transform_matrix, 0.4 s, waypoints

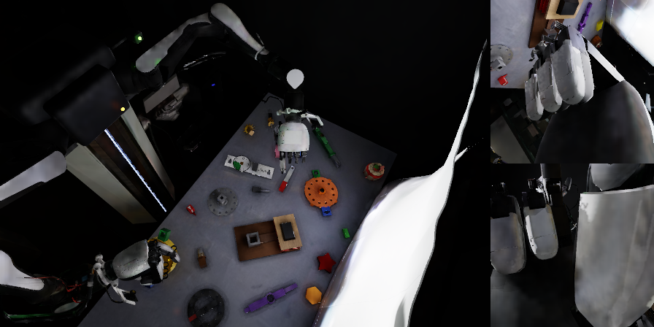R 304 -185 144, 41 33 -85, -39 -78 -49, 52, tips 8 107 79, 8 31 86, 20 75 15, 38 74 5, 55 71 -2. L 396 296 180, -30 -18 -94, 63 -78 -5, 94, tips 17 -130 77, 16 -11 80, 18 -72 14, 37 -71 3, 52 -70 -6. Camera 555 -161 951, -28 41 -87, 83 56 0
right matrix: 0.825 -0.390 0.410 0.304 -0.533 -0.779 0.330 -0.185 0.191 -0.491 -0.850 0.144; gripper: 0.052; thumb: 0.008 0.107 0.079; index: 0.008 0.031 0.086; middle: 0.020 0.075 0.015; ring: 0.038 0.074 0.005; little: 0.055 0.071 -0.002
left matrix: 0.717 0.629 -0.301 0.396 0.604 -0.776 -0.181 0.296 -0.347 -0.052 -0.936 0.180; gripper: 0.094; thumb: 0.017 -0.130 0.077; index: 0.016 -0.011 0.080; middle: 0.018 -0.072 0.014; ring: 0.037 -0.071 0.003; little: 0.052 -0.070 -0.006

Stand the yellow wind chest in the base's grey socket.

right matrix: 0.910 0.099 0.403 0.225 -0.122 -0.864 0.488 -0.151 0.397 -0.493 -0.774 0.128; gripper: 0.048; thumb: 0.008 0.108 0.079
